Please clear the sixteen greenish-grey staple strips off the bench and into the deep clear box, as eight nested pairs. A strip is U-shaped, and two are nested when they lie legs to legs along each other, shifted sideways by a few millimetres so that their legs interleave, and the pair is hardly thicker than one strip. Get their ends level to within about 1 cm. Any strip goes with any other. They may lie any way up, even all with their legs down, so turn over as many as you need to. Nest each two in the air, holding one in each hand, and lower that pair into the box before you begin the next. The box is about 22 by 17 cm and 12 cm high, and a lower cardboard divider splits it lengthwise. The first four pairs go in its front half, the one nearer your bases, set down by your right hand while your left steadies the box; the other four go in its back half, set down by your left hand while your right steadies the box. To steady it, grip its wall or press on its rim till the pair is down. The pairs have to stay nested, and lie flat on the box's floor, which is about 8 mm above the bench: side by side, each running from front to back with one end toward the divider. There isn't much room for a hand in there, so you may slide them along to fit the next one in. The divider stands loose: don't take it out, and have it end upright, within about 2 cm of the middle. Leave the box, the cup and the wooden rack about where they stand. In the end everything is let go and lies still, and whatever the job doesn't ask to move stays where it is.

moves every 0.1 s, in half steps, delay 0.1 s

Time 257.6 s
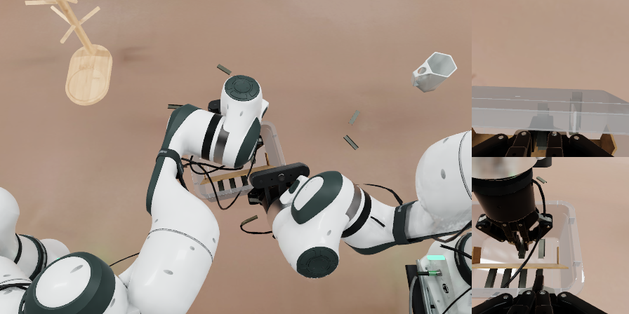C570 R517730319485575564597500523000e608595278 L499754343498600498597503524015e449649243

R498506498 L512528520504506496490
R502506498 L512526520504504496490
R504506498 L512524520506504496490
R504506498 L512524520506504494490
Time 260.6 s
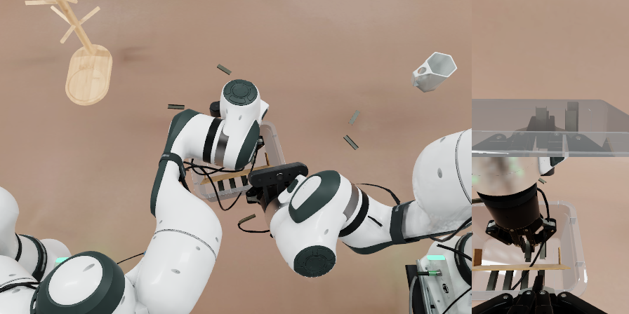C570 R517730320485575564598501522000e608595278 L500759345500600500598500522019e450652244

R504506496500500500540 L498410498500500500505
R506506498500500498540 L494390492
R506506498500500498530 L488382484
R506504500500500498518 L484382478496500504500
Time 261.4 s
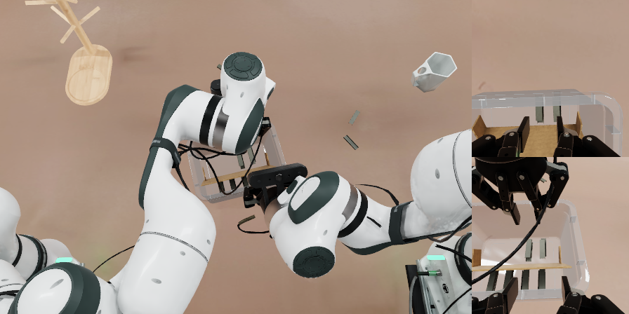C570 R516731319485575564598501522056e607596278 L503736348502600503598498520036e447646241

R520418492488510506500 L472374520494480504508
R542414509482514508500 L465410546494474504500
R560412529482512510500 L463448567492472504500
R575422545482510512500 L461486581492474504500
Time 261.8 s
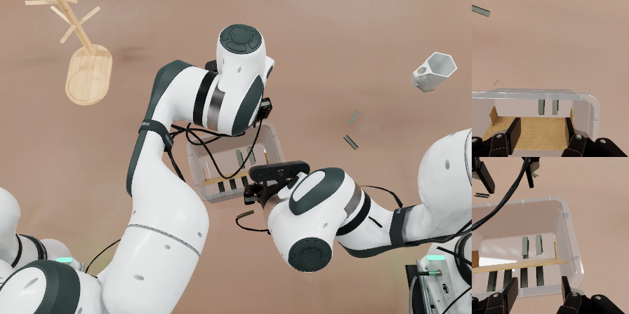C570 R518728319489580559599503514056e611594278 L501719351502600504596497528056e446640244

R585446553482510512500 L461510589492474504500
R587466555480510512500 L465520588492474504500
R583480555480512510500 L471524584494476504500
R579488555480512510500 L475524584496476502500
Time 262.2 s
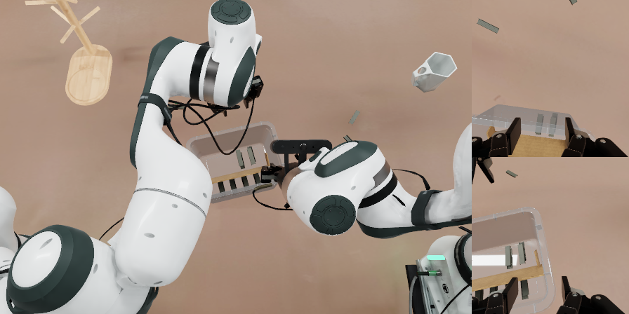C570 R529726327491585551600509504056e620591279 L497721365501600501592498539056e449640255

R575492555482512510500 L477524586498476502500
R573492553482512510500 L479524590498474502500
R573492553482512510500 L481526594500474502500e507516586
R571490553482512510500 L483528598502474502500
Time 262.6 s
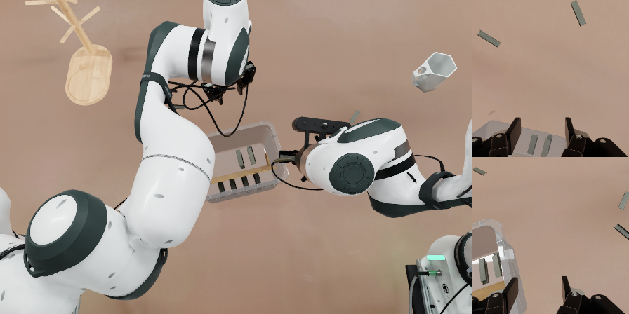C570 R540731336493590542599511492056e623591281 L493726377501600499587500548056e451642267

R569490555484512508500 L485528600502476500500
R569492555484512508500 L485526602504476500500
R567496553484512508500 L487524602504476500500
R565500553482512508500 L489524602504474500500
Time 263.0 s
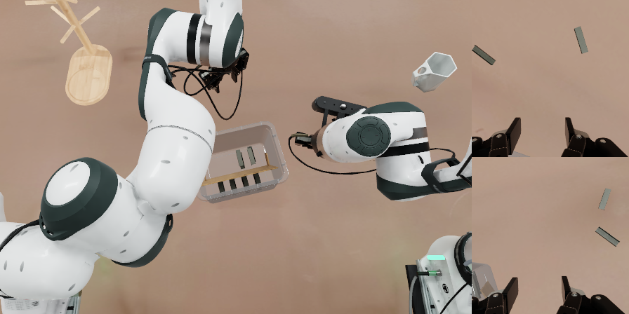C570 R551734344495594533597512480056e625591284 L490733390500600498582501558056e451646279

R565504553482514506500 L489524602504474500500
R563508555482514506500 L491522604504474500500
R561512557484512506500 L491520604504476500500
R559516559484512504500 L491524602504476500500
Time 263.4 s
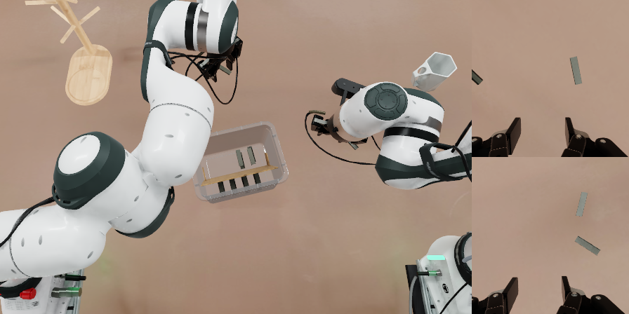C570 R562737352497597523594511468056e626591286 L487739403500600498574501567056e450652292

R559518561484512504500 L493526598504476500500
R557518563484512502500 L495528594504476500500
R553524567486512502500 L499542578504478498500
R551528567486512500500 L503550564504480498500
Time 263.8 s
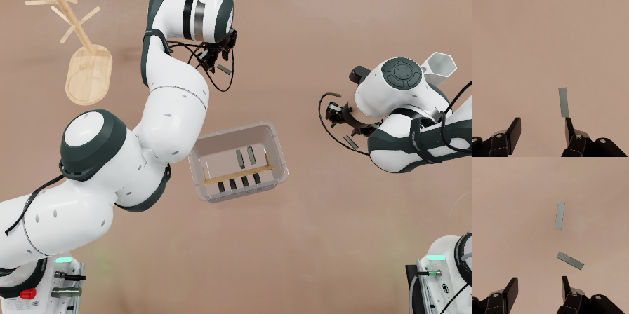C570 R572742359497599513590508456056e624593290 L484747415499600498567502574056e446659305

R547530563486512498500 L505550552504482498500
R531520548488506498500 L509530542506486498500
R515522538490502498500 L514502534508490498500
R500522526492500500500 L516478530508492498500
